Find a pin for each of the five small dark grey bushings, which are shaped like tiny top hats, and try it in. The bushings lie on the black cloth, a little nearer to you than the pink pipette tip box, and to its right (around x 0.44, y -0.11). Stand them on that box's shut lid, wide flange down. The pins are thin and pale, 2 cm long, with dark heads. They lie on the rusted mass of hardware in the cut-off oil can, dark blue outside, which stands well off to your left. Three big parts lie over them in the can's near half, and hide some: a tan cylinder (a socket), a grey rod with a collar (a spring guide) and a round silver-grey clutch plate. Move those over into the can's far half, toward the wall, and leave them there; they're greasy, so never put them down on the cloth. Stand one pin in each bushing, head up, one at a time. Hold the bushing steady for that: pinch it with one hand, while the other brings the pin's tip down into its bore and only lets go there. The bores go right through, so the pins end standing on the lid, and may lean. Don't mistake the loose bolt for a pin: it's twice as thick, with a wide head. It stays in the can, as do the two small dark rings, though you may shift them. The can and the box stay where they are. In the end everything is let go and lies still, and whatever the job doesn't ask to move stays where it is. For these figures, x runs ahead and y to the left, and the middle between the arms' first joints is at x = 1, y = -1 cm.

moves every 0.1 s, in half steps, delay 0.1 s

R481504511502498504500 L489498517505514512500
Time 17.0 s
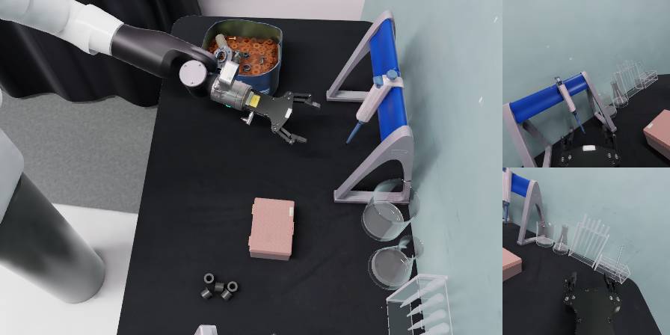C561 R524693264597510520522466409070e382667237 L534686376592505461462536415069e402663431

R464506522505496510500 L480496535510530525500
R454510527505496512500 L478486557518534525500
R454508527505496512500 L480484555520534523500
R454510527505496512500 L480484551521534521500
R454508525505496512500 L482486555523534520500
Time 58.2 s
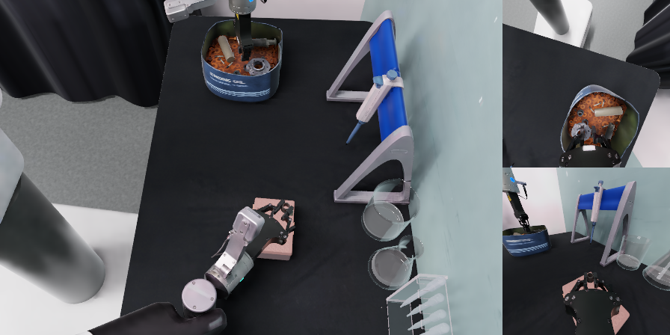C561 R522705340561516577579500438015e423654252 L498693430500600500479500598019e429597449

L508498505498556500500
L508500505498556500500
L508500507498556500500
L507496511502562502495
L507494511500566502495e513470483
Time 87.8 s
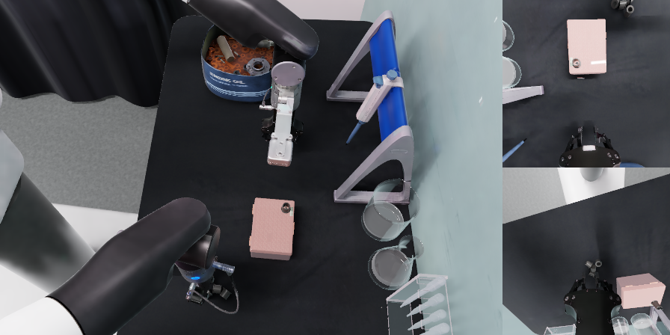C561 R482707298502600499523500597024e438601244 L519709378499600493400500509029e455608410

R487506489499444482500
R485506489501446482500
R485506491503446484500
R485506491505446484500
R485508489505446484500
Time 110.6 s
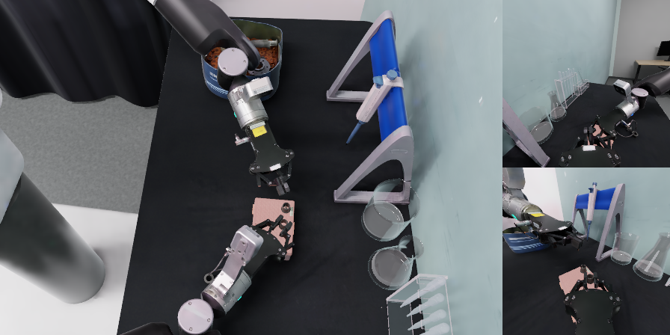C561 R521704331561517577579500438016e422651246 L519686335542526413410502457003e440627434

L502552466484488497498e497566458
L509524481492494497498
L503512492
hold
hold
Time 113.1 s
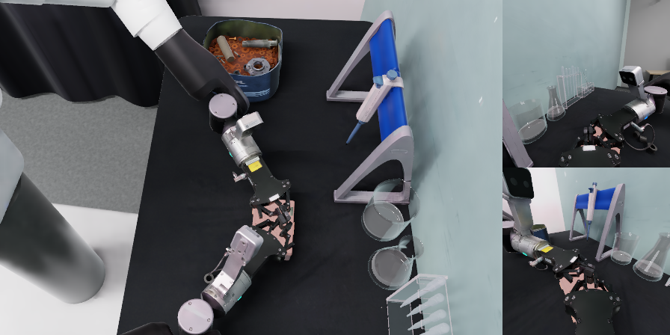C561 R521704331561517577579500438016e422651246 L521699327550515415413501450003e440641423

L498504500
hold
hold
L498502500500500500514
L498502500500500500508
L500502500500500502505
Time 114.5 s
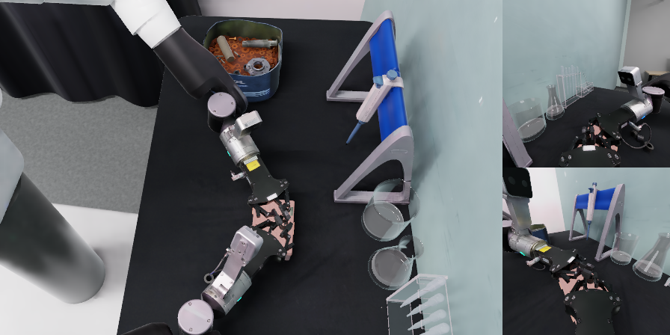C561 R521705331561518577578500438021e422651245 L519698328549516415413499450011e438639426

R500494504 L482446593521498511500
R492480495 L482448611525496512500
R483468485 L478452611527496514500
R478458468492498503500 L478462613529498516500
R472450466485494509500 L480468613529498516500
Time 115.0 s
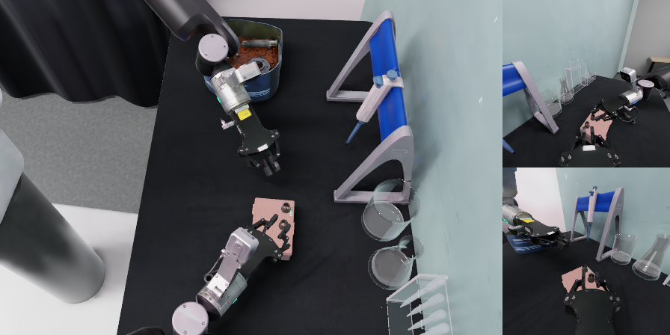C561 R518702329560519578579501438024e421648241 L513688352547540421414499449011e429622446

R468464472473486516500 L480476615531496516500e441458546
R466488476462484523500 L480480617531496516500e443466538
R465496480458482525500 L482480617531496518500
R465496482456480523500 L482484617533496518500
R465498480454478521500 L484482615533494516500
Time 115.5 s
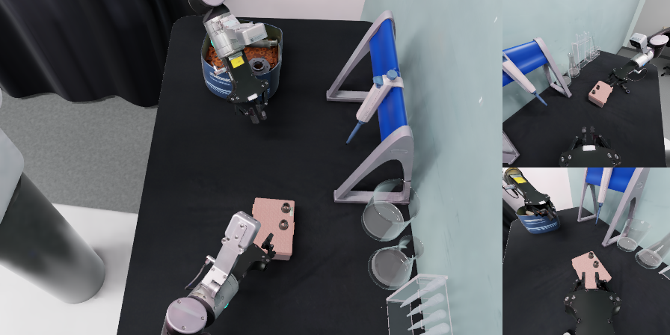C561 R509700322543552573586501449024e421634230 L507686381538568438415499447011e417612456

R467500480454478521500 L482486615533494518500
R467502484453480519500 L480492613531496520500
R467502486453480517500 L482496615533494520500
R465502488453478517500e541460541 L482502617533494520500
R467506484451480517500e545460551 L480504615533494520500
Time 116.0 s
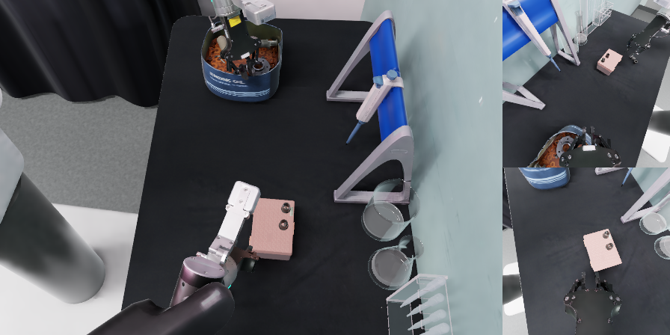C561 R498703316518585549594500465024e430621234 L500685410524590463417499444011e413607458

R467508488451480513500 L480508617535492522500
R467510484449478511500 L480508611533494522500
R465510484447478510500 L486522583527496520500
R467512482447480508500 L490538557523494518500
R467512484447480506500 L494528526513498511500
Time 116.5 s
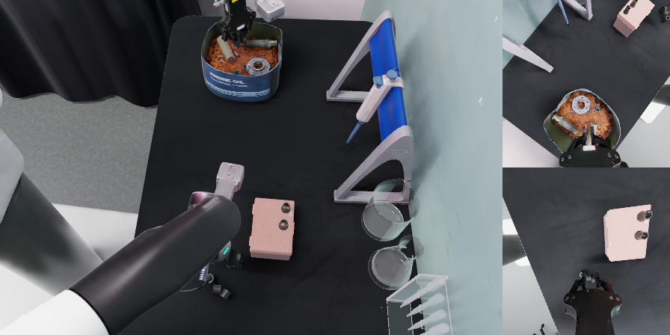C561 R488707310501600507598500482024e440611250 L495689436507599490420500439011e416605457

R465514482446478504500 L497512508
R481506491468486502500
R496500500490494501500
R506498496
hold
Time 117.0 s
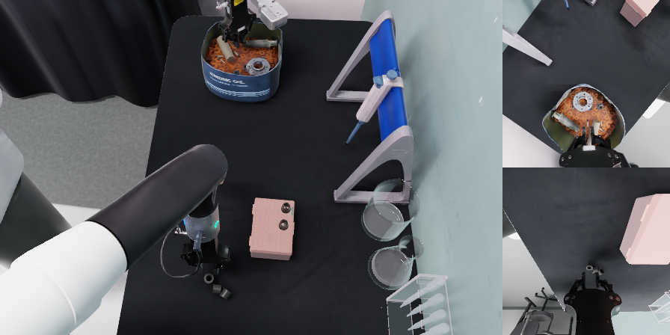C561 R483709307499598479600500492024e445606265 L495691438504600494421500439011e419605455

hold
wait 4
R498518496 L507524492500502498500
R497536490 L511548485500504498500
R495544488 L507550486
R497540488 L502538494
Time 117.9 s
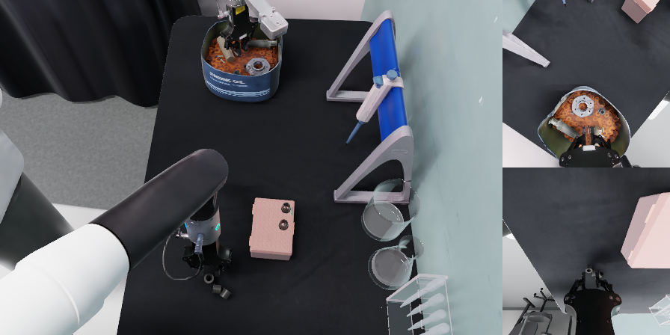C561 R483713306499598479600500493024e445608265 L496697437505600494420500441011e420606455

R499530492 L502526500
R496522494 L500518498
R498514496 L502510498
R498512496 L502506498
R500508496 L504504498
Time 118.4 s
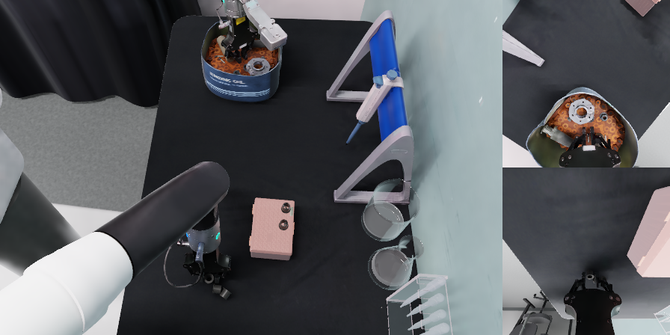C561 R483718305499598479600500493024e445611265 L496703436504600494419500441011e422608454

R500508498e502490506 L502504498
R500504498e502490506
hold
hold
hold
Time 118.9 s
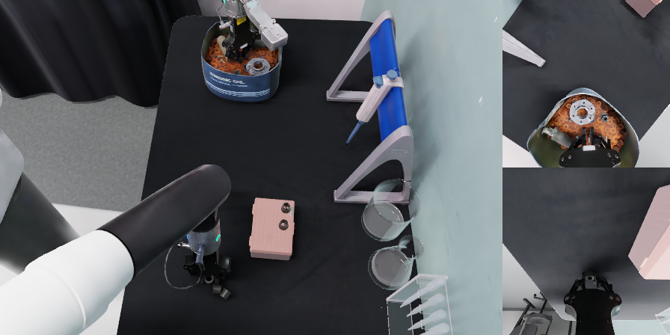C561 R483719305499598479600500493024e445611266 L496703436505600494420500440010e422608453

hold
hold
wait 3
R500502500500500500476 L498502500
R500500500500500500476 L498500502
R500500500500500500482 L496500506
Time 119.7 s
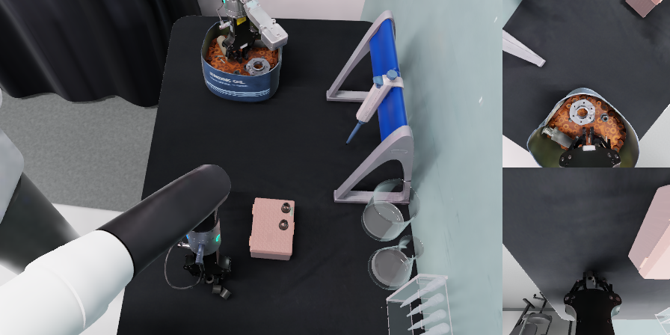C561 R483719305499598479600500493019e445611266 L496703436505600494420500441010e422608454

R500500500500500500482 L491502509
R500490500500500500482 L493502508
R500480500 L496502506
R502482500 L498502504
R502484500 L498502504
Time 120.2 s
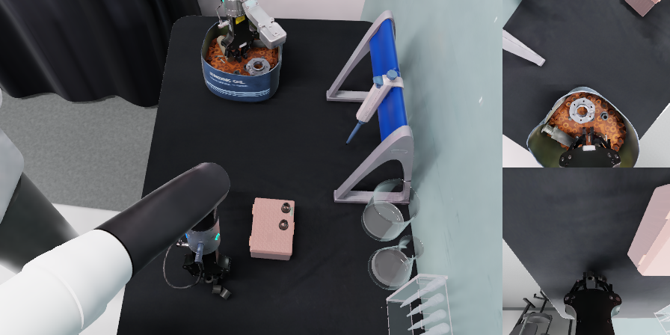C561 R483717305499598479600500493019e445609265 L496703437505600494419500441010e421608454

R500484502 L496502504
R500482502e500474504 L496502504
R500482502e500472504 L498502504
R504480500
R502482502
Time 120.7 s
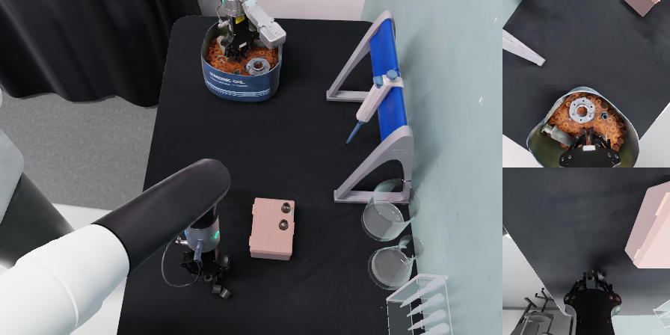C561 R482714304498598479600500492019e445605266 L496703437505600494419500441010e421608454

R500488502
R500494500
hold
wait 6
R498500504526504498490
R495500508550508495490 L498500502
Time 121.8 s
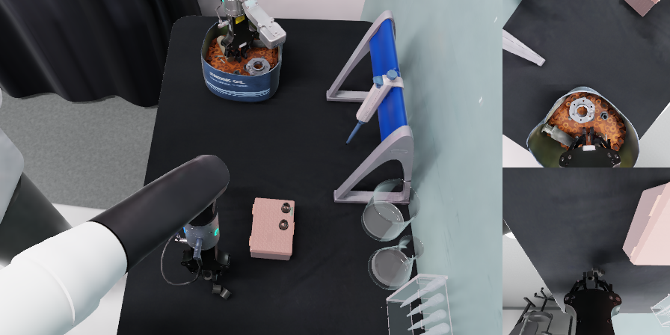C561 R483712305499598482600500493019e444604263 L496703437505600494419500441010e421608454

R492500497561512494490 L498502502
R488502501561512494490 L498504504
R488504501559512494490 L498504504500500502491
R488504499559512492490 L498506502500500502491
R488504497557512492490 L500504500
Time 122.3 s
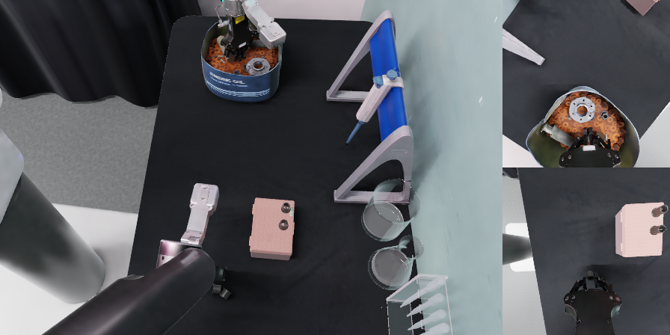C561 R482711308506594533599499485019e431611234 L495703437504600494419500441004e421608454

R488506497555510492490
R488510497553510492490 L500486500
R488514495549510491490 L500470500
R492526493536508495490 L504444498
R494536496524506498490 L506428496
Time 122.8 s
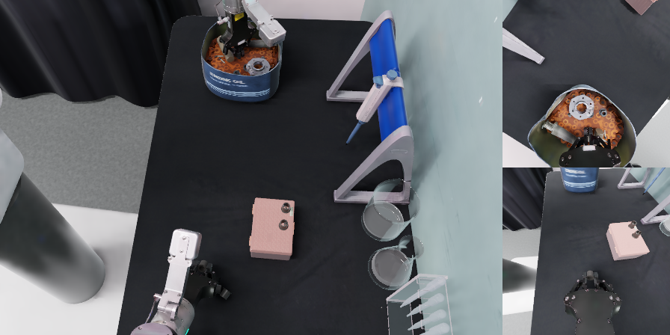C561 R480711309517567572597499478019e417621221 L494700438503600494419499441003e421608454

R496536498512504499490 L506450496
R494534502 L506478496
R498520502500500500504 L502494498
R498514502 L504494498
R498506502500500500514 L502496498
